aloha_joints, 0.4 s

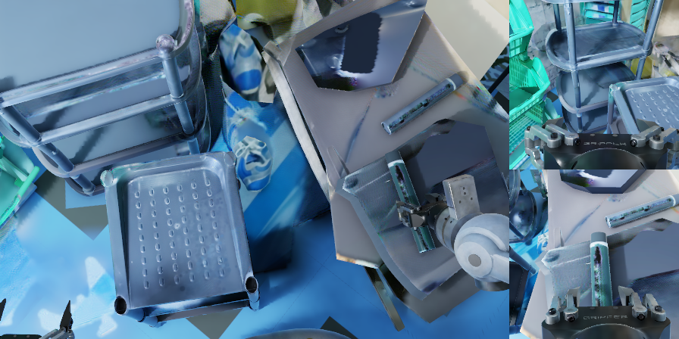R joints -153 4 81 128 98 -17 36, 336 -344 105, 48 3 -88, 3 -100 -1, 54. L joints 111 -78 -73 -136 -17 32 39, 298 335 206, 79 -20 -58, -26 -97 -2, 103. Camera 114 14 1260, 29 -7 -95, -23 -97 0
[1.946, -1.370, -1.266, -2.378, -0.298, 0.562, 0.683, 1.00, -2.663, 0.065, 1.406, 2.240, 1.706, -0.290, 0.621, 0.52]

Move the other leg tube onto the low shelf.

[1.946, -1.370, -1.266, -2.378, -0.298, 0.562, 0.683, 1.00, -2.688, -0.029, 1.372, 2.168, 1.717, -0.213, 0.620, 0.21]
